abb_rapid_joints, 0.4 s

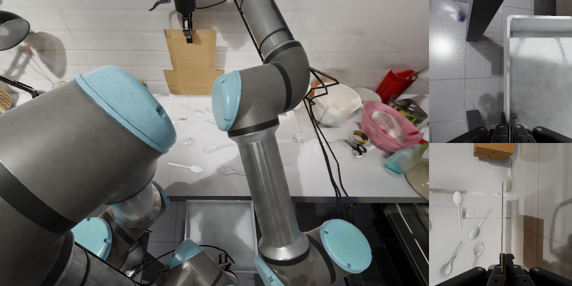R joints 111 -41 19 -74 -93 111, 714 101 342, 13 -1 -99, 99 0 13, 3. L joints -41 -75 148 -152 -77 -42, -27 -23 -75, 31 0 -95, 95 0 31, 4. Camera -108 9 750, 61 -1 -80, 0 -100 1
T_ROB_R: MoveAbsJ [111.2,-41.5,19.1,-74.5,-92.9,111.0], vmax, fine, tool0;
T_ROB_R: g_MoveTo 2.8;
T_ROB_L: MoveAbsJ [-40.8,-74.9,148.4,-151.6,-76.7,-41.9], vmax, fine, tool0;
T_ROB_L: g_MoveTo 4.2;

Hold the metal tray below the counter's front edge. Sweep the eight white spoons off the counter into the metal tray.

T_ROB_R: MoveAbsJ [111.5,-45.1,29.6,-81.4,-92.9,111.3], vmax, fine, tool0;
T_ROB_R: g_MoveTo 0.0;
T_ROB_L: MoveAbsJ [-39.8,-74.7,148.4,-152.0,-76.5,-40.9], vmax, fine, tool0;
T_ROB_L: g_MoveTo 0.0;
